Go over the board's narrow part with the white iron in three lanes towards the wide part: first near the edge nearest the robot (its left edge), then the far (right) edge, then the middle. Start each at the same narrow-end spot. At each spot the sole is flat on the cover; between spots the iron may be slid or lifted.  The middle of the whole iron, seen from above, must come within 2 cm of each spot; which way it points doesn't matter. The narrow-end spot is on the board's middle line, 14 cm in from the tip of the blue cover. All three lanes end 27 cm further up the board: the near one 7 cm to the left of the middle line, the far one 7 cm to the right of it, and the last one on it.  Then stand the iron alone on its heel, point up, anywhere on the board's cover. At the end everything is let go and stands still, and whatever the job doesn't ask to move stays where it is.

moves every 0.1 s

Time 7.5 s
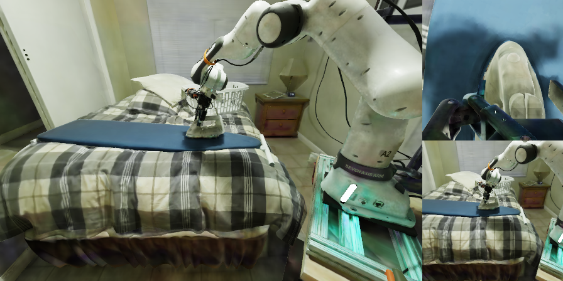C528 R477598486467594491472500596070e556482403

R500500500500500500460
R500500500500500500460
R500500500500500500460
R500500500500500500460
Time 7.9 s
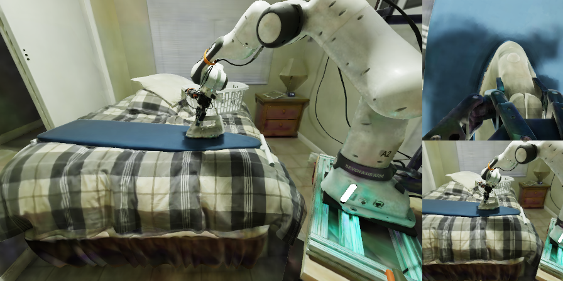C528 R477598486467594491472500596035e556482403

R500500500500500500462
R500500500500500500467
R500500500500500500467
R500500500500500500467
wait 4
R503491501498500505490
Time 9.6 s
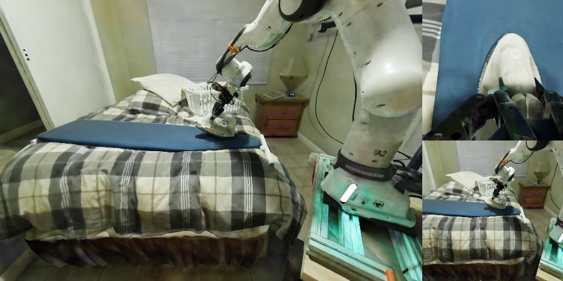C528 R502589488444583491486501599032e573467404

R573479480500516503490
R567483481501516502490
R563487484501515501490
R552495489501513497490
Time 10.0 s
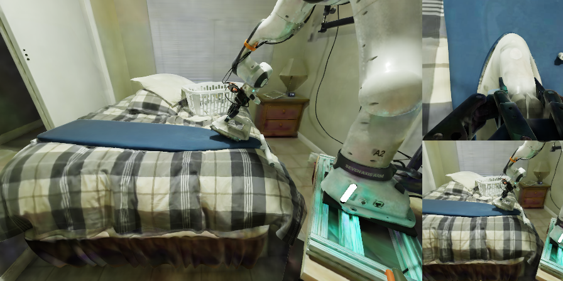C528 R522590482444583500501501600032e581458399

R542503493501512494490
R523513498500509489490
R509523501499506485490
R498528503499503481490
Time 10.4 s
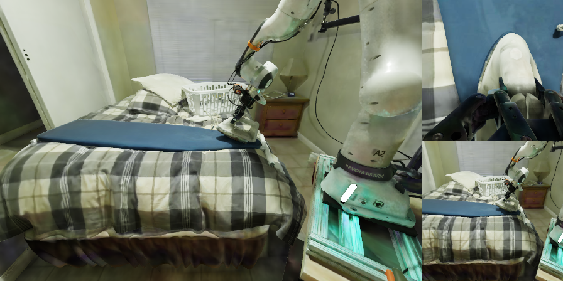C528 R529592480451587504509500600032e582455396

R492532504498502479490
R494528506498501484490
R498523508498502489490
R503518509498502494490
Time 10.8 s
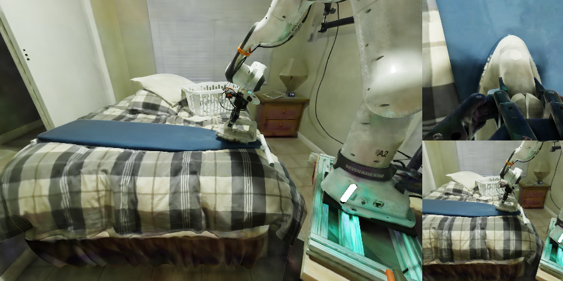C528 R526596479463593504509499600032e577458395

R507514509498502496490
R508512509498502496490
R508512508499501496490
R507511507499500497490
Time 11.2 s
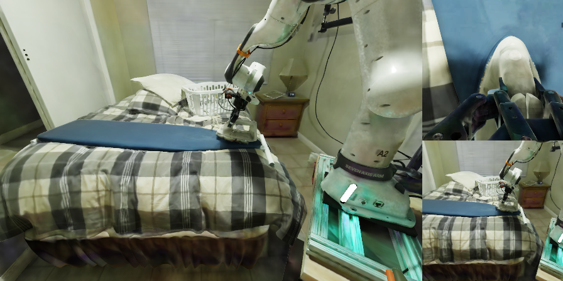C528 R526597480464593504511500599032e576458396

R506510506
R506509505
R506508505
R505507504
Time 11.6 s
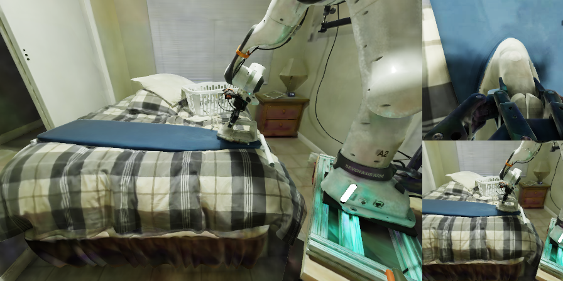C528 R526598481465594504512500599032e575459396

R505507504
R504506503
R504505503
R503504502
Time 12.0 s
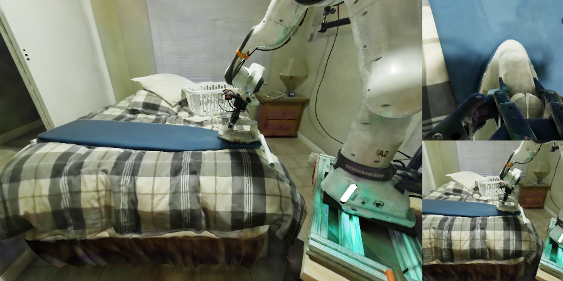C528 R527599481465594504512500599032e575459397

R503504502
R502503502
R502503502
R502502502
R502502502
R502502502
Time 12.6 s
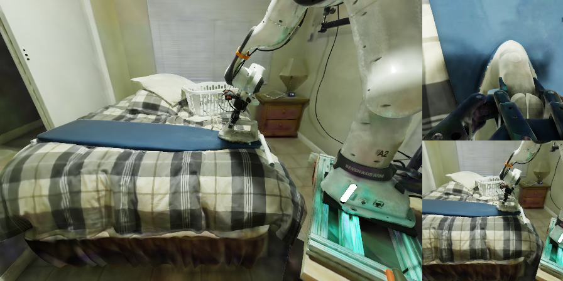C528 R527599481466594504511500599032e575460397

R501502502
R501502501
R501501501
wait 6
R500505501
R500509501
R500509501
R501508501
R492501499
R483495498500499500490
R464492494500497500490
R445489491500496500490
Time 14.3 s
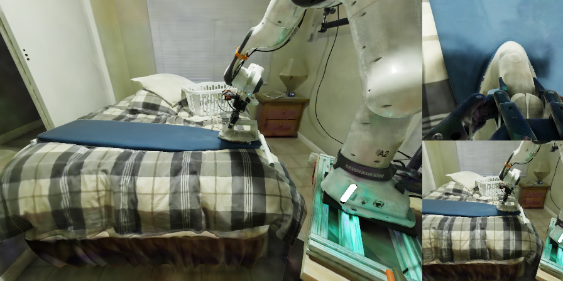C528 R526599481467594503509500600032e573461397

R420488486500495501490
R400489482499495502490
R388488480499494503490
R383488479499494503490
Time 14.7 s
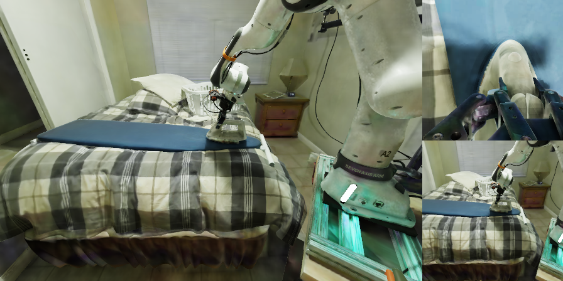C528 R505599477469595501502499600032e566464395

R385488480499495504490
R388488481499495504490
R397488483499496504490
R403488484498496504490
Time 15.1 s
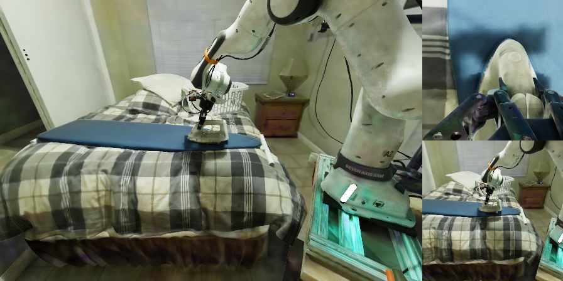C528 R479598472469595500496499600032e557471393

R419492487498497504490
R432495489498498504490
R450496491498500504490
R463496492498501504490
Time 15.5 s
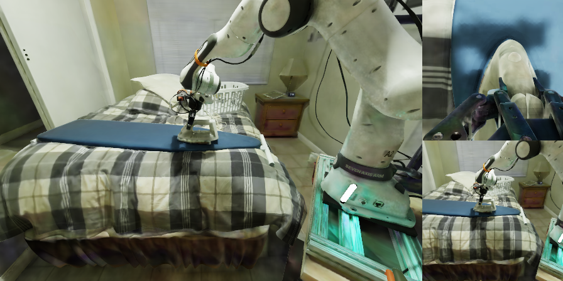C528 R466597471469595499493499600032e552477393

R470497491498501503490
R474497490498501503490
R475496490498501503490
R475496490498501503490
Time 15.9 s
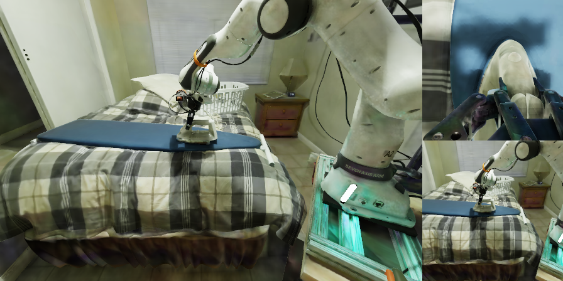C528 R465597472469595499493499600032e552478394

R476496489498501504490
R476496489498501504490
R476496489499501504490
R476496489499501504490
R476496489499501504490
R476495489499501504490
R476495489499501504490
R476495489499501504490
R476495489499501504490
R500500500500500500490
hold
hold
hold
R493498497500500501490
R487495494499500502490
R481494491499500503490
R475494489499501504490
R475494489499501504490
R475494489499501504490
R475494489499501504490
R475494489499501504490
R475494489499501504490
R475494489499501504490
R475494489499501504490
R475494489499501504490
R475494489499501504490
R475494489499501504490
R475494489499501504490
R475494489499501504490
R475494489499501504490
R500500500500500500490
hold
hold
hold
R493498497500500501490
R487495494499500502490
R481494492499501503490
R475494489498501504490
R475494489498501504490
R475494489499501504490
R475494489499501504490
R475494489499501504490
R475494489499501504490
R475494489499501504490
R475494489499501504490
R475494489499501504490
R475494489499501504490
R475494489498501504490
R475494489499501504490
R475494489499501504490
R475494489499501504490
R500500500500500500490
hold
hold
hold
R493498497500500501490
R487495494499500502490
R481494491499501503490
R475494489498501504490
R475494489498501504490
R475494489498501504490
R475494489498501504490
R475494489498501504490
R475494489498501504490
R475494489498501504490
R475494489498501504490
R475494489498501504490
R475494489498501504490
R475494489498501504490
R475494489498501504490
R475494489498501504490
R475494489498501504490
R500500500500500500490
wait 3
R504493501499500506490
R508485501498501512490
R510479501498501516490
R512473500498501518490
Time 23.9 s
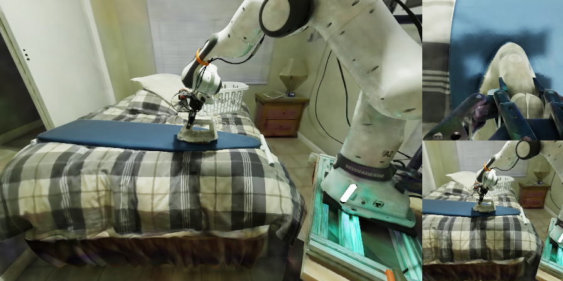C528 R466597473462593497492500600032e554477395

R503473494499501514490
R491474486499501511490
R480479482500502507490
R471481479500502505490
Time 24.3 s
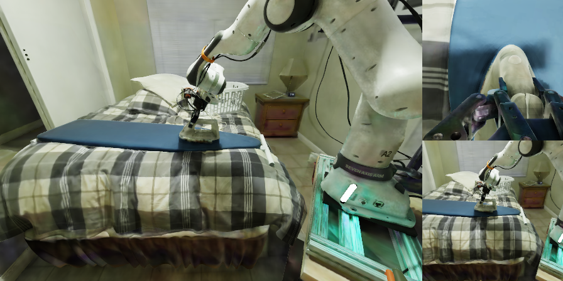C528 R468596474457590496492500600032e557475397

R469487480500502501490
R467493481500502497490
R467497486501503494490
R466500489501503492490
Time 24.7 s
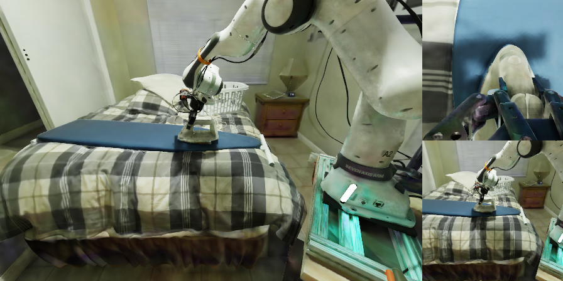C528 R466597471463593498492499600032e554476395

R469499490500502495490
R471498490
R474498490
R476497490498501502490
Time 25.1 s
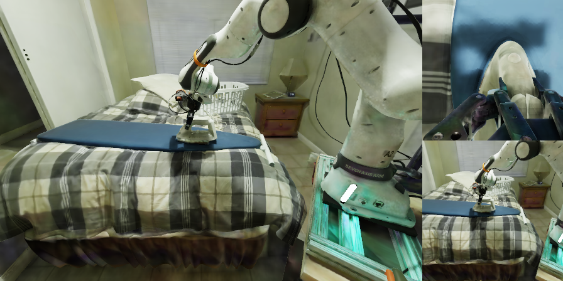C528 R464597471468595499492499600032e552478394

R477497489498501503490
R477497489498501503490
R477496489498501503490
R477496489498501503490
R477496489498501503490
R477496489498501503490
R477496489498501503490
R477496489498501503490
R477496489498501503490
R500500500500500500490
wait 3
R505490501499501507490
R510481502498501513490
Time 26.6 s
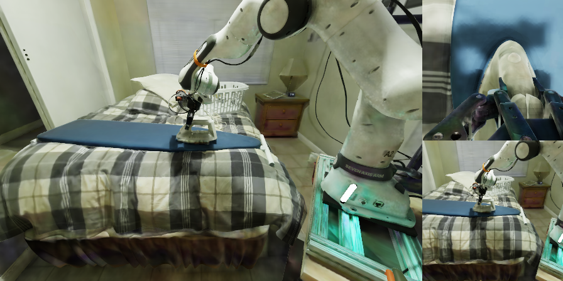C528 R464597472467594498492499600032e552478394

R516470502497501519490
R521459502498501522490
R521453498498501521490
R516449493499501520490
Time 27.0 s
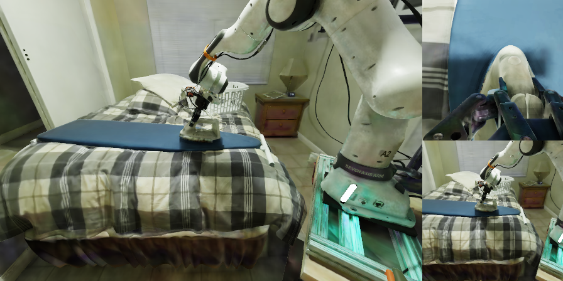C528 R471594475452588495492501600032e559473399

R503451487500502516490
R491452483500502513490
R479455480501502509490
R471457479501502508490
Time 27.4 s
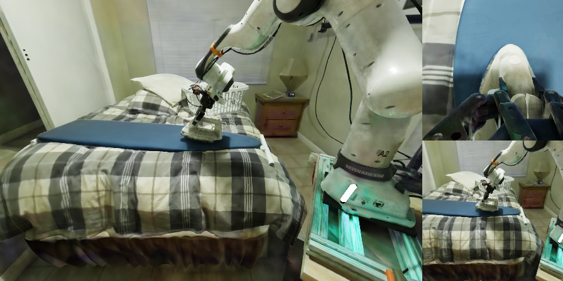C528 R473591474447584494491502600032e564470400

R470460482502502507490
R473462485502503507490
R478463489501503507490
R481463492501504506490
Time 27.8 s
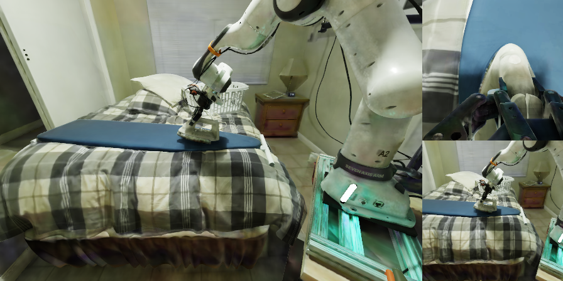C528 R470591471446584493490501600032e563470399

R483463493501504506490
R484463494501504506490
R484463494501504506490
R484463494501504506490
R486465494501503506490
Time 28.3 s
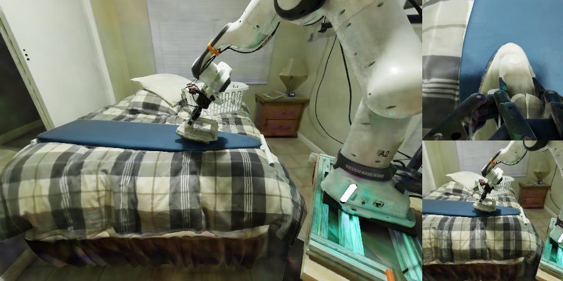C528 R468588470444583495492501600032e563469398

R490469495501502504490
R496477498
R500487500
R502496502
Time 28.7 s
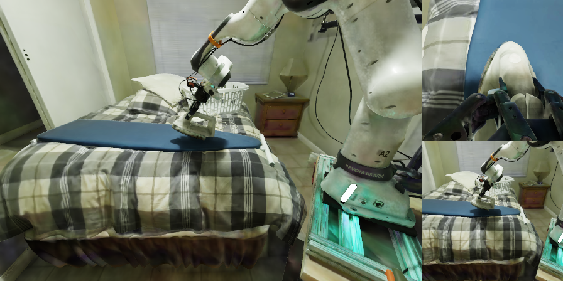C528 R465580469441581496493500600032e565465396

R502503502
R501506503
R500505503
R498503504
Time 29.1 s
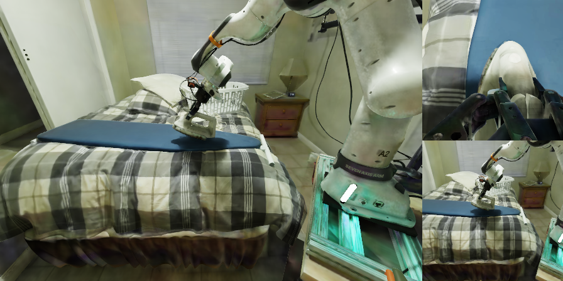C528 R466581468442581496494500600032e566465395

R498502505
R498502505
R497502504
R497502504
R497502503
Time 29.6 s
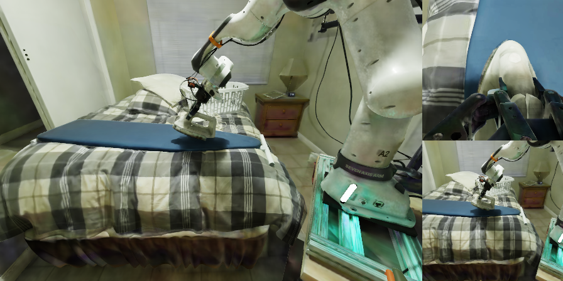C528 R466581469442581496494500600032e566465396

R497501502
R498501501
hold
hold
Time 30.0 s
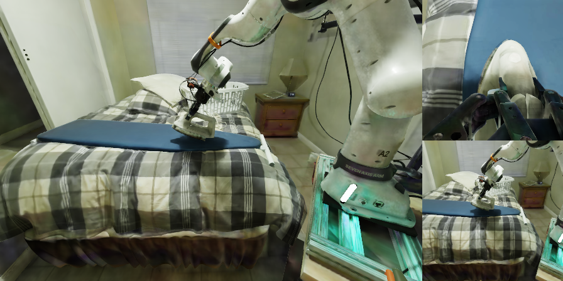C528 R466582470442581496494500600032e565466396

hold
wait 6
R499505499500500499490
R498510499500500497490
R494518498500500494490
